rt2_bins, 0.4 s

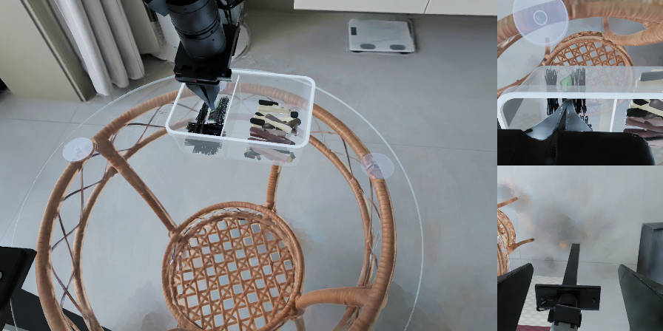R 271 -439 309, 48 1 -88, 1 -100 -1, 87. L 291 87 34, 30 -4 -95, -12 -99 0, 0. Camera -97 -22 425, 56 9 -82, 9 -99 -4

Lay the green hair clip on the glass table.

0 128 128 128 128 128 128 0 127 129 124 130 130 129 255
